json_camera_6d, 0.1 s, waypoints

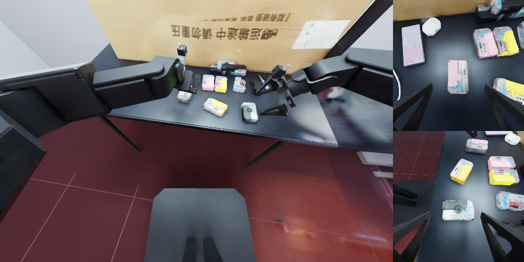R 243 -107 467, -68 31 67, 10 -86 51, 99. L -54 -186 510, 16 -8 98, 96 24 -13, 99. Base. Camera 426, 1 -50 -87
{"right": {"position": [0.243, -0.107, 0.467], "rotation": [-0.728, -0.410, -0.550, 0.100, -0.857, 0.506], "gripper": 0.099}, "left": {"position": [-0.054, -0.186, 0.510], "rotation": [0.225, -0.968, -0.111, 0.962, 0.239, -0.134], "gripper": 0.099}, "base": [0.000, 0.000, 0.000]}

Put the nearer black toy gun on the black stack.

{"right": {"position": [0.242, -0.107, 0.467], "rotation": [-0.720, -0.409, -0.561, 0.089, -0.855, 0.510], "gripper": 0.099}, "left": {"position": [-0.053, -0.185, 0.510], "rotation": [0.220, -0.969, -0.113, 0.962, 0.235, -0.139], "gripper": 0.099}, "base": [0.004, -0.001, 0.001]}
